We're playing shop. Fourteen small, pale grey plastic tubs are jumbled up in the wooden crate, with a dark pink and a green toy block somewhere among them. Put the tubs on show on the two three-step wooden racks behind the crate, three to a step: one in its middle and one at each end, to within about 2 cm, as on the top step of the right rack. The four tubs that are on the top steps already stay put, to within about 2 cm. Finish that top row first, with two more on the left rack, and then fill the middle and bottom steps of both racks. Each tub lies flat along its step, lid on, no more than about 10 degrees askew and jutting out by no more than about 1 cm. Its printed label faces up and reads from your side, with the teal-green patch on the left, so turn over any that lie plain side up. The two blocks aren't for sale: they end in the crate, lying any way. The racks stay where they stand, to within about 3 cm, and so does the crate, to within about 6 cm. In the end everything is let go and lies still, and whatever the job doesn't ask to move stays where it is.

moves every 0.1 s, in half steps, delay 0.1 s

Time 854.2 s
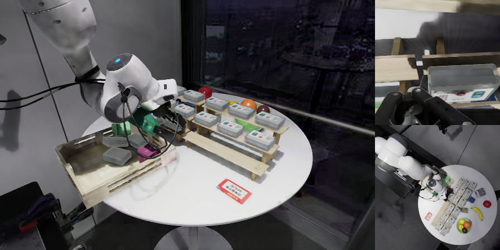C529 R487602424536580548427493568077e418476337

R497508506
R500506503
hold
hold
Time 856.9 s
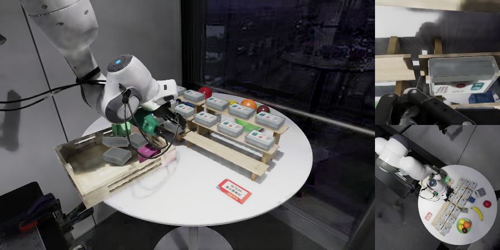C529 R487601425537579548426494567083e416475336

R462442461485514524500
R451444450477522539500
R435452438468536553500
R422456434463548559500
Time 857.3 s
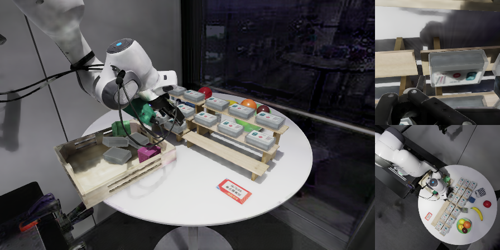C529 R483595420528588538431491572083e409469331

R412462432463562559500
R411468437464570554500
R410474432473582543500
R412480427479590533500
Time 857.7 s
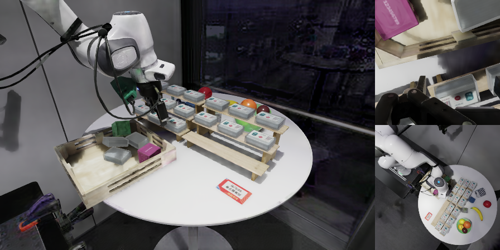C529 R469590410508599515461489591083e398463325

R408482420488594527500
R398480410495596526500
R392476404493586527500
R389472404493578530500
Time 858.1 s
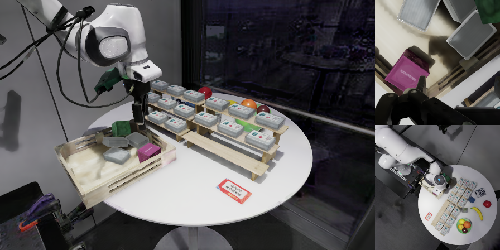C529 R459589401501600508501492600083e393460320

R401474421493562527500
R413478438493548524500
R434496462497532517500
R453512480499520513500
